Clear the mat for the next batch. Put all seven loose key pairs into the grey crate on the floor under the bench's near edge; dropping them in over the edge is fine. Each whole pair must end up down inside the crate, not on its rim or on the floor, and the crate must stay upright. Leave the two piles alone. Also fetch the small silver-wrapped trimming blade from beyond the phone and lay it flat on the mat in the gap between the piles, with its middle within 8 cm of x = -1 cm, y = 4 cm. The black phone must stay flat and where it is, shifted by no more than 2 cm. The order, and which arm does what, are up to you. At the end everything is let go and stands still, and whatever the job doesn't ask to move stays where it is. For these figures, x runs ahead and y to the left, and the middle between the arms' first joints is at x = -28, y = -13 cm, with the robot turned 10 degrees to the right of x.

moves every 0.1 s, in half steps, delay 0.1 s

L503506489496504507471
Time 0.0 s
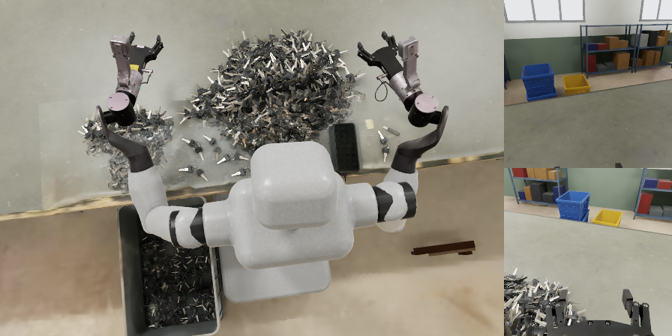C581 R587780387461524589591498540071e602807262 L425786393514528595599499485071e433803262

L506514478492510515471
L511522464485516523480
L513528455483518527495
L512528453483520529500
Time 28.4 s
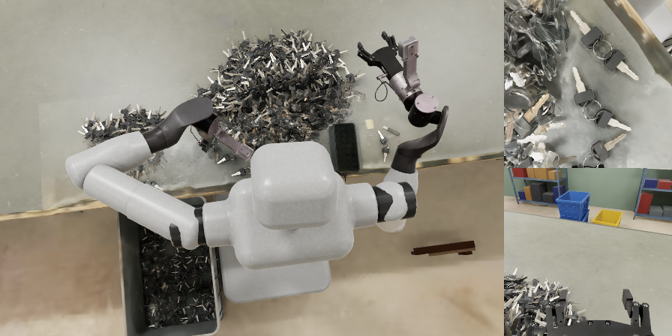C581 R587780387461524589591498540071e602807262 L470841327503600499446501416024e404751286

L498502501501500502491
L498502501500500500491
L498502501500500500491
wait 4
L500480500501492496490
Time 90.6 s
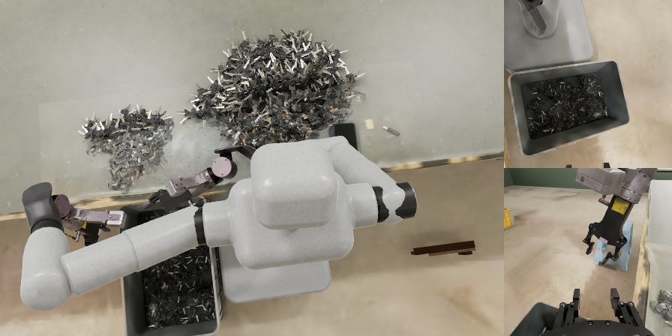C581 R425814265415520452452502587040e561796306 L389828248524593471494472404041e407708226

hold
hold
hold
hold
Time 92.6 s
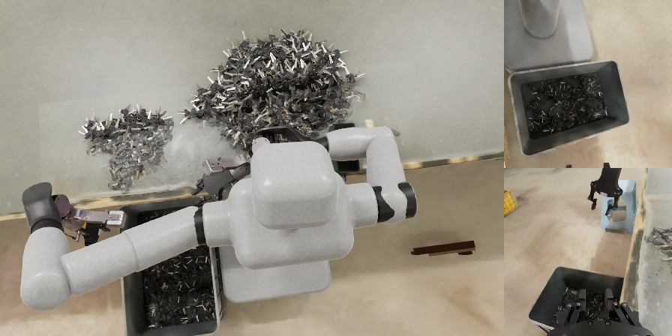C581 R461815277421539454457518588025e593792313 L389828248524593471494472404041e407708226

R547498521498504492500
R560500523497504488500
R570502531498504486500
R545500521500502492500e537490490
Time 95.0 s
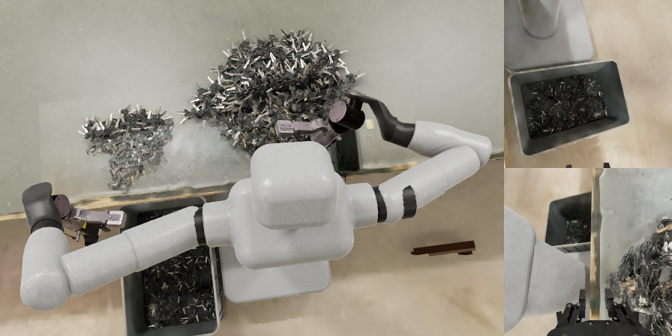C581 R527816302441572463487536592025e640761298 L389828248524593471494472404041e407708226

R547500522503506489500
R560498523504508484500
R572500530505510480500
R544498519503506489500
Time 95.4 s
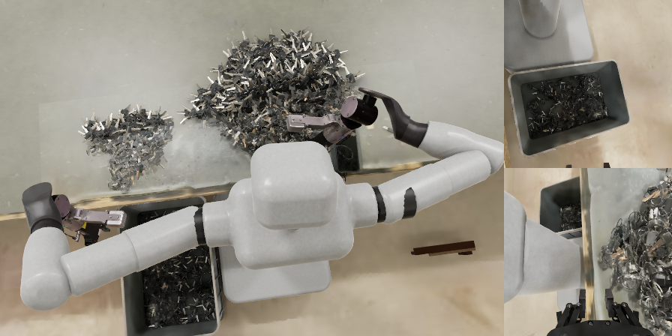C581 R539816306447578467495536593025e644754294 L389828248524593471494472404041e407708226

R545500521503508489500
R560500523504510484500
R572500528505512480500
R546500519503508487500
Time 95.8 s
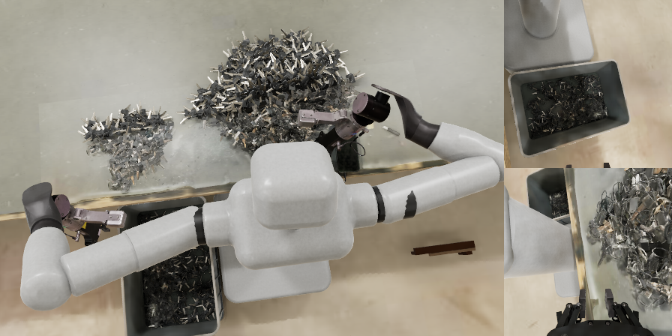C581 R550817310454584471504534594025e647749289 L389828248524593471494472404041e407708226

R546500519505508486500
R562502523506510482500
R572502528505512480500
R546500519503508489500
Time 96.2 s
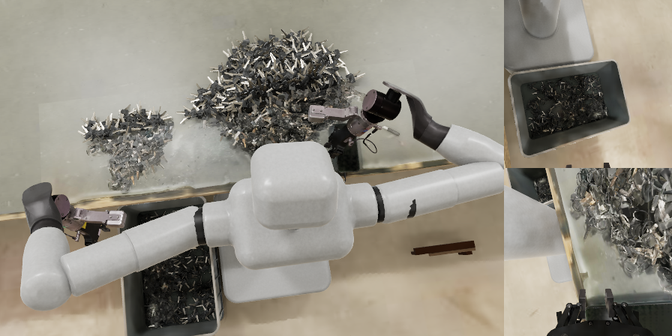C581 R561817314462589476514531594025e649744284 L389828248524593471494472404041e407708226

R547502521505510488500
R562504523508512483500
R573506526507514480500
R546502517505508486500
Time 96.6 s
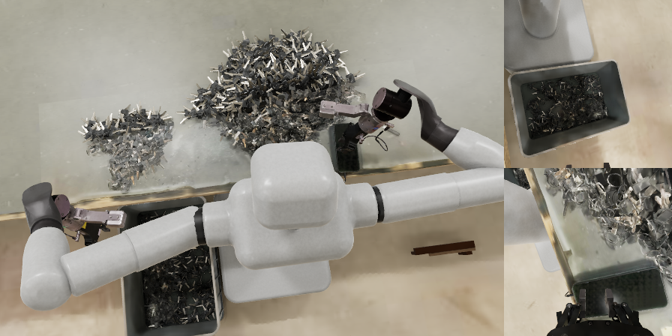C581 R572818318471594482524526594025e650740279 L389828248524593471494472404041e407708226

R544504519505508488500
R560508523506510484500
R573510526507514481500
R547508514505510488500
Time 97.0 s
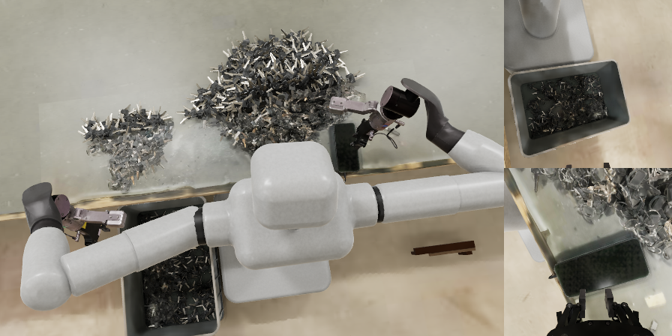C581 R583820322480597487532519593025e651738276 L389828248524593471494472404041e407708226

R549512514505508488500
R561516519505510488500
R573518524507512486500
R547512514504508491500
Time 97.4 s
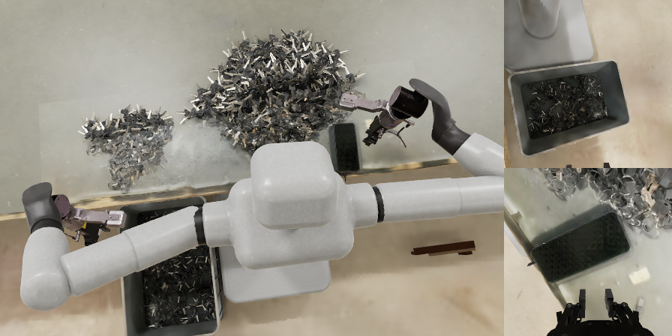C581 R594822326487599493540512591025e651735272 L389828248524593471494472404041e407708226

R545516513504506493500
R559522519504506491500
R568526521503508489500
R545518513502506493500
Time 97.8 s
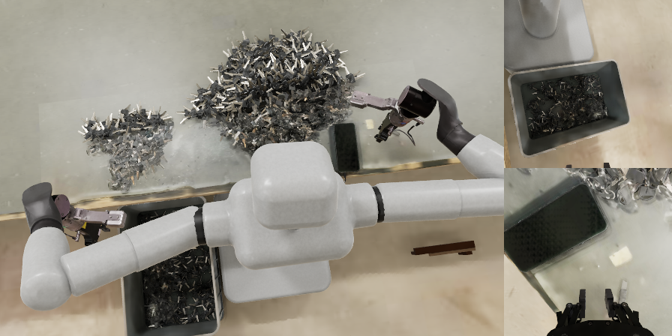C581 R605826330493600496544506589025e651734271 L389828248524593471494472404041e407708226

R538514510503504495500
R536514511
R536514511501502496500
R529512509e499488502
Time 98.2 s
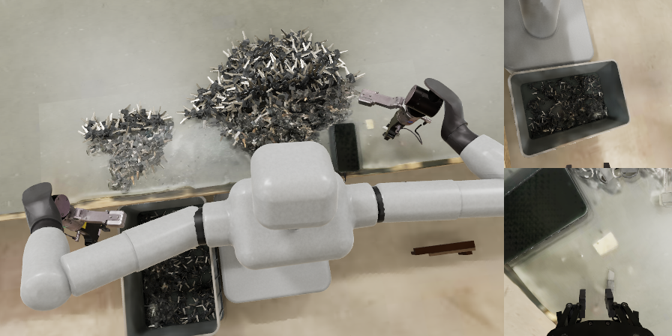C581 R612829332496600498546503588025e651733270 L389828248524593471494472404041e407708226

R522510504501502498500e499488502
R521510501
R517506502
R516506504
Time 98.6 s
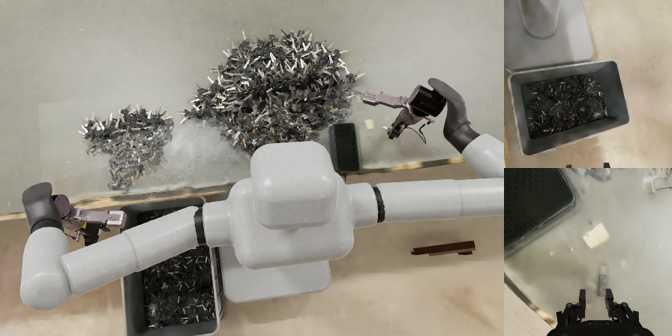C581 R616831333498600499547502588025e651732270 L389828248524593471494472404041e407708226

R516506504501502498500
R515506502
R511504503
R507502502
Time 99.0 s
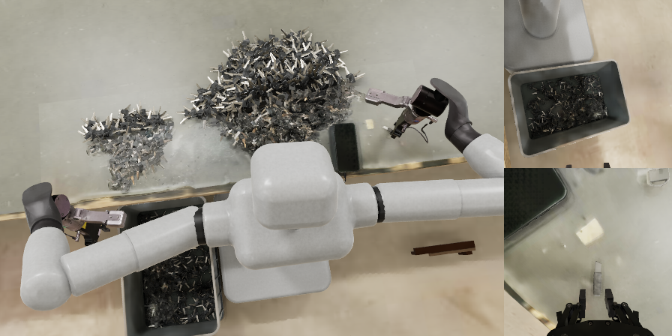C581 R619832334499600499548501588025e651732270 L389828248524593471494472404041e407708226

hold
hold
hold
R502506501
R502510501
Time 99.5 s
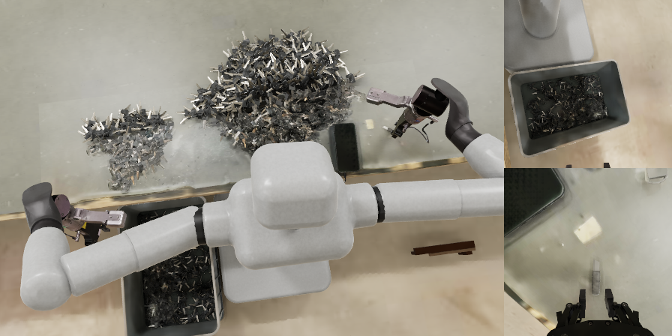C581 R619832334499600499548501588025e651732270 L389828248524593471494472404041e407708226

R502510501
R502512501
R502514501
R500510500
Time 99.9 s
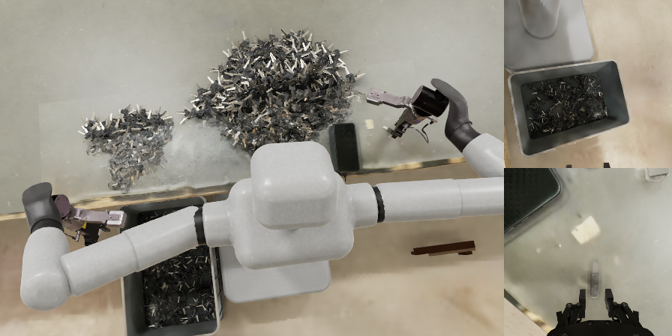C581 R620834335499600500548501588025e651732271 L389828248524593471494472404041e407708226

R500510500501500498500
R501512502
R498512499
R499512498
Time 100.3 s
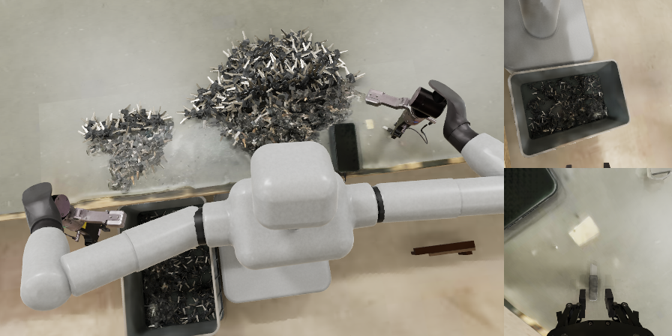C581 R620836335500600500548500588025e651733272 L389828248524593471494472404041e407708226

R500512500
R500510500
R500512500
R500514500
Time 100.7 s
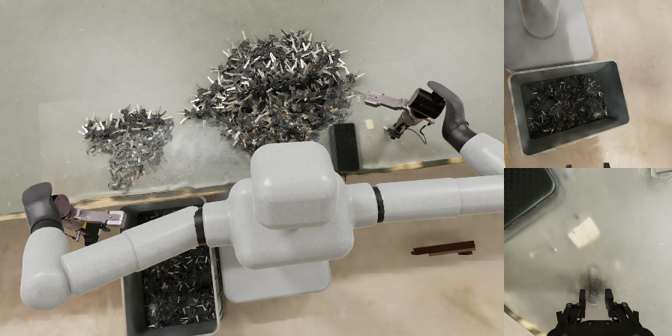C581 R620838335500600500548500588025e651734273 L389828248524593471494472404041e407708226

R498512499
R498510499
R499508498
R500510500
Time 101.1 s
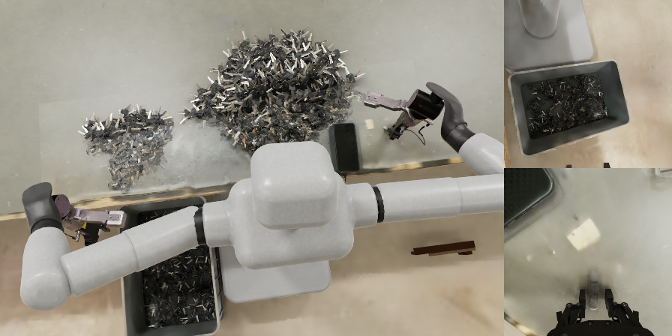C581 R620840335500600500548500588025e651735273 L389828248524593471494472404041e407708226

R498510501
R498510501
R500500500
hold
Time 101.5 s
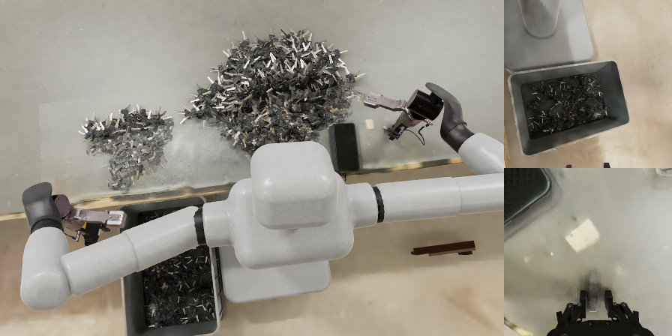C581 R620841335500600500548500588023e651735274 L389828248524593471494472404041e407708226

R500498500
hold
R500500500
R501502502
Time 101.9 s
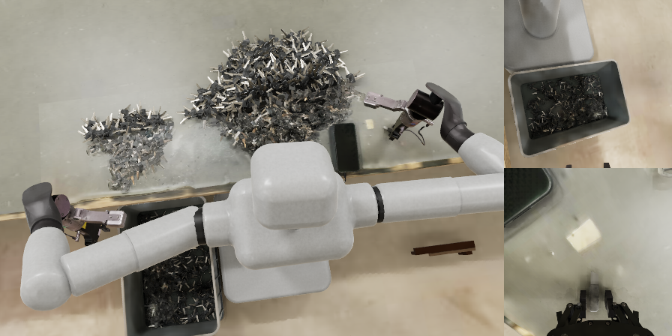C581 R620841335500600500548500588024e651735274 L389828248524593471494472404041e407708226

R501502502502500499494
R500504500500500500494
R499504498500500500492
R499502498500500500495
R497502497500500500482
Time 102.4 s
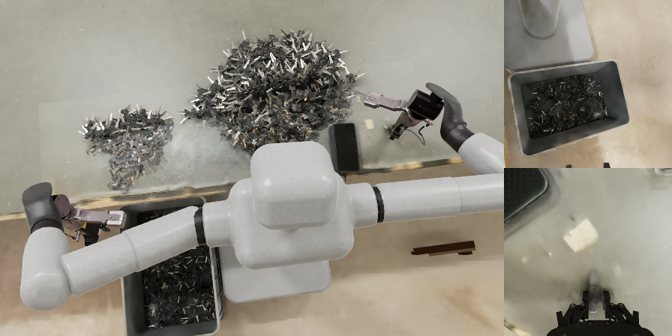C581 R621841336500600501548499588016e651735274 L389828248524593471494472404041e407708226

R497502497498500501485
R499500498500500500490
R500500500500500500490
R500500500500500500490
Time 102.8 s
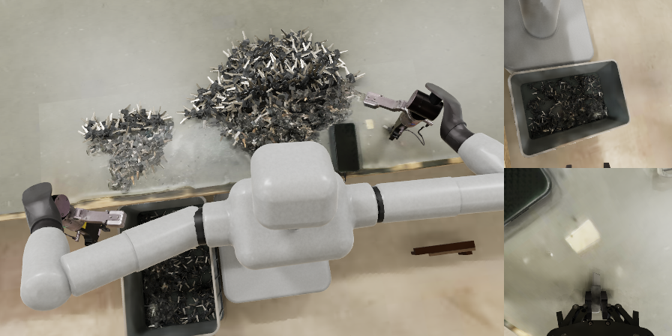C581 R620842335500600501548499588011e651735274 L389828248524593471494472404041e407708226

hold
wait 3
R498474499497498505490
R496446499494494510490
R471424500498490515490
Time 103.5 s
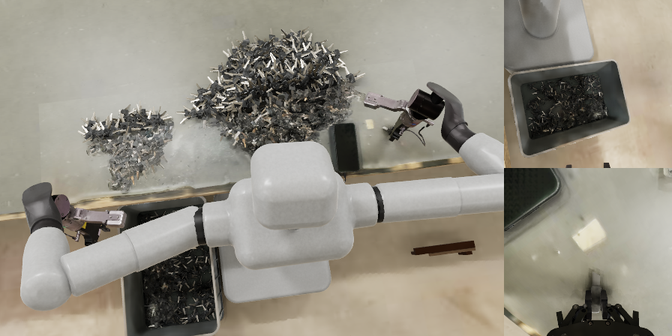C581 R619839334497600497547503588011e651734273 L389828248524593471494472404041e407708226

R442420493497488519490
R428444488496486518490
R429468490498488515490
R426480485498488515490
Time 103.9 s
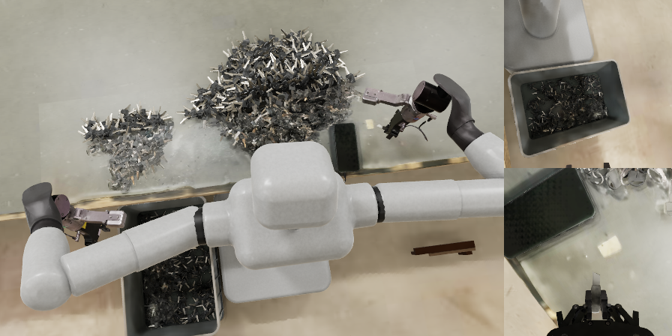C581 R611827332487599494540511591011e651731270 L389828248524593471494472404041e407708226

R426484485498486515490
R425488483498484515490
R423490483500484515490
R452492490500490508490
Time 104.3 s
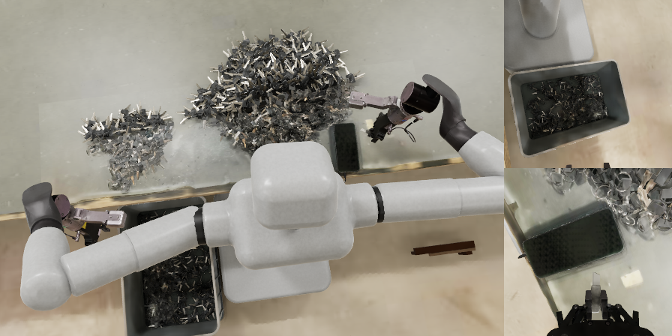C581 R595824328477597489529517594011e651734272 L389828248524593471494472404041e407708226

R454492492502488508490
R439490487501484512490
R423488481502480516490
R452492490503488510490
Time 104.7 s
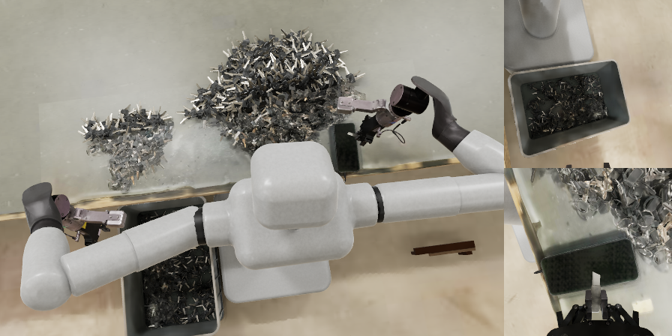C581 R585823326472595487520518596011e651736274 L389828248524593471494472404041e407708226

R454492492502486508490
R439492487503482512490
R423490481504478514490
R454492490503488510490
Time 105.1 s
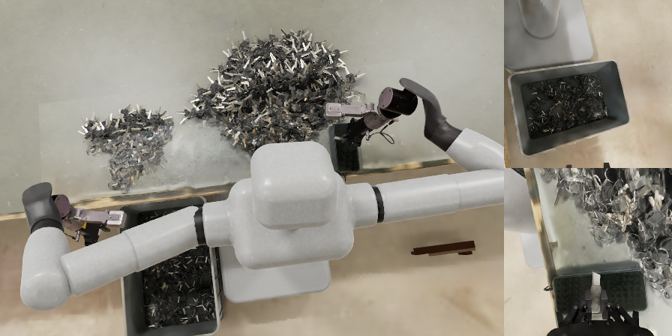C581 R572822322466593485506519598011e650740279 L389828248524593471494472404041e407708226

R454492492504488507490
R439492489505482509490
R423490483506478513490
R452494490505486509490
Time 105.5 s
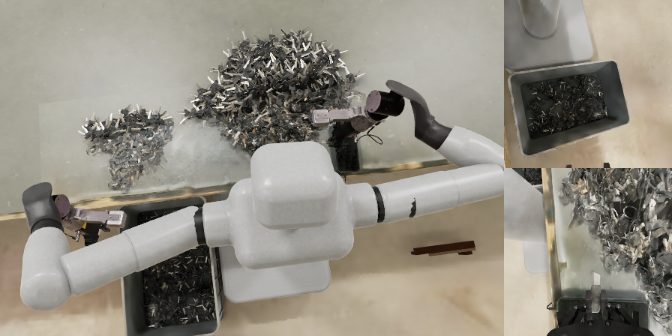C581 R561820319462591482494517598011e649746284 L389828248524593471494472404041e407708226

R454496492504488507490e487538522
R439496489506484507490e480550534
R420494478505480509490
R451494486502486508490
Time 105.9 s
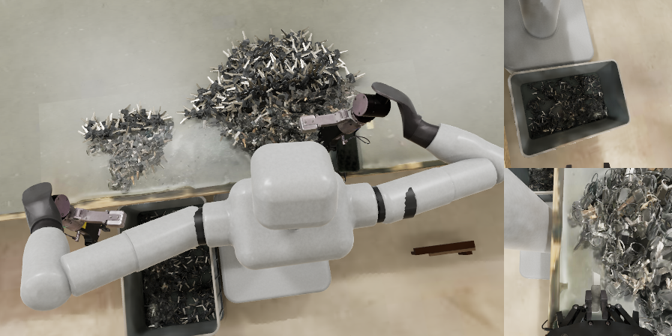C581 R551820317459589481483513598011e646753290 L389828248524593471494472404041e407708226

R452494490502488506490
R439496489503486505490
R423494483506482507490
R452496492503490503490
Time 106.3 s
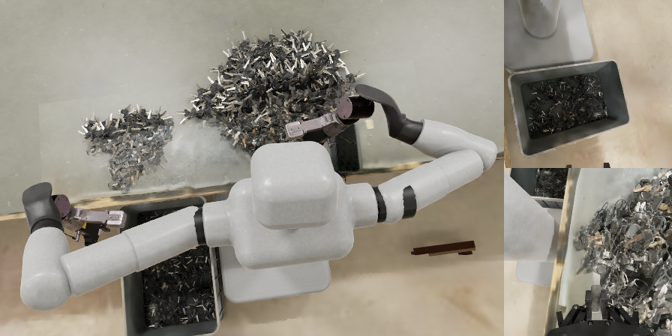C581 R539819315458588479473510596011e640761297 L389828248524593471494472404041e407708226

R452496492503490503490
R440498491505488503490e456516553
R425496483505484503490e441516566
R455496494504490501490
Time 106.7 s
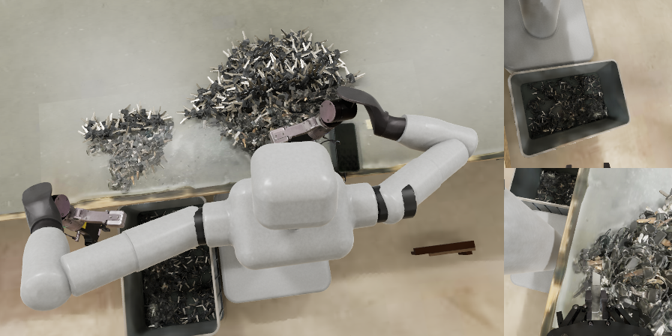C581 R528819312458588477465507593011e632766306 L389828248524593471494472404041e407708226

R454496498504492501490
R439500498506490498490
R423498492506486498490
R453498494502492499490
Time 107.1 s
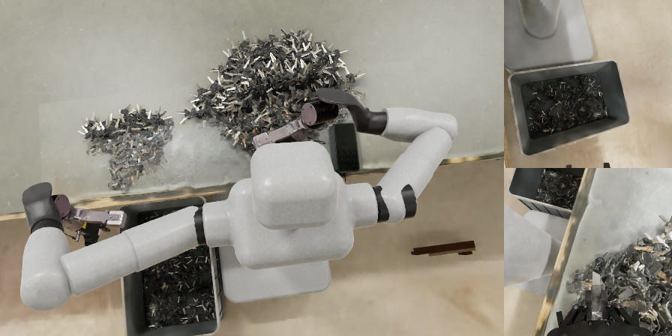C581 R517819311460589477459505591011e622768316 L389828248524593471494472404041e407708226

R452500498503494497490e449488541
R440504502505492495490e429484552
R426500501507488496490
R453500504506494498490
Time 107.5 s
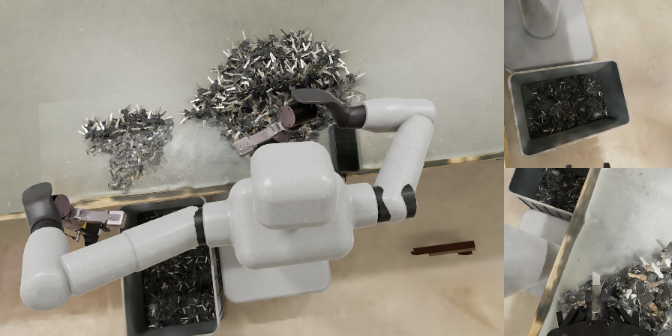C581 R506820310464590477454504589011e609768325 L389828248524593471494472404041e407708226

R453502504505494497490
R440506508506492492490
R425504506508488492490e402470537
R453502504507494496490
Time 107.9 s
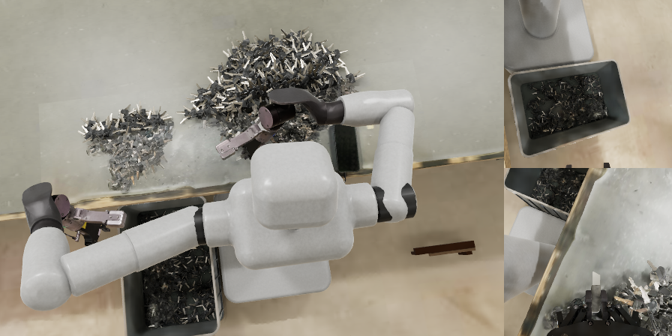C581 R495821311468592478449503586011e594767330 L389828248524593471494472404041e407708226

R455504508507494496490
R440510508508492492490
R425510508510490489490
R455504504507494494490
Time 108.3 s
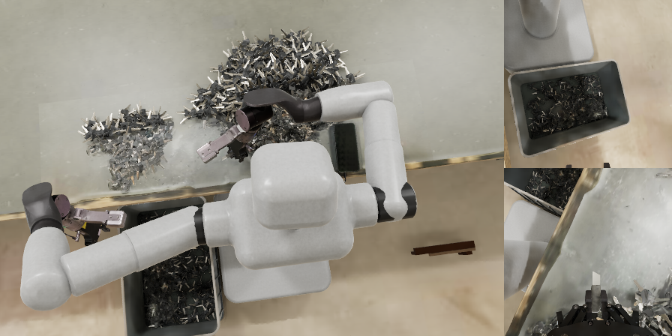C581 R484822312474595481445502583011e580762334 L389828248524593471494472404041e407708226

R460520507509494494490e443472503
R455538508510492491490e427472499
R448540508511488489490
R468524504506494492490
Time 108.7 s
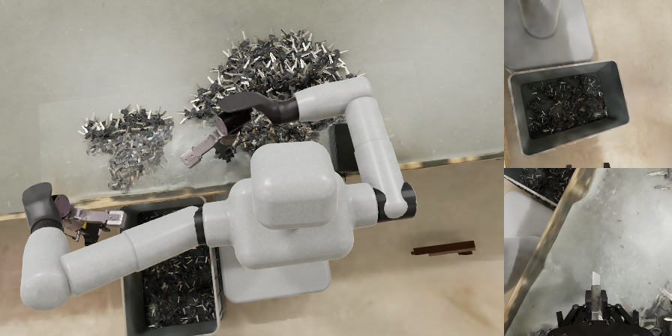C581 R474827312480597485440501580011e566758334 L389828248524593471494472404041e407708226

R484526502507496494490
R493532504507494494490
R494534500505494495490
R494528502503496495490
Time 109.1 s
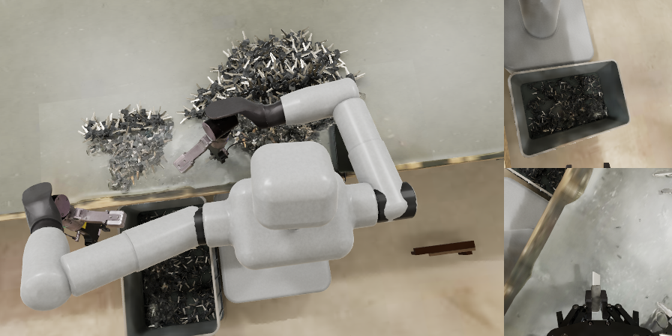C581 R471833313486598488437500578011e558757332 L389828248524593471494472404041e407708226

R496522501503496497490
R496516501
R496514499503498497490
R496514501
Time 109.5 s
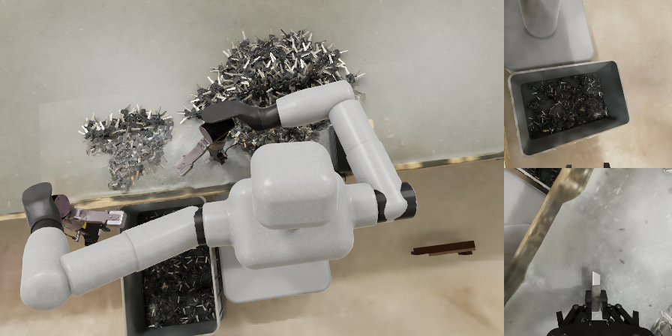C581 R471838313488599490436500577011e555758331 L389828248524593471494472404041e407708226

R496514499501498498490
R496514501501498498490
R495508491
R495504491498500501514
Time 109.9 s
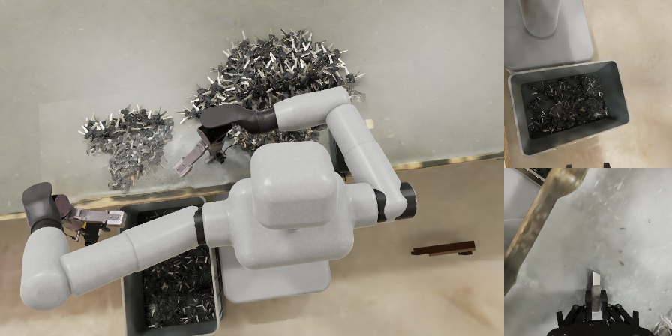C581 R470840314490599492434500575011e554763329 L389828248524593471494472404041e407708226

R497500497500500500513
R498498499500500500511
R498498499
hold
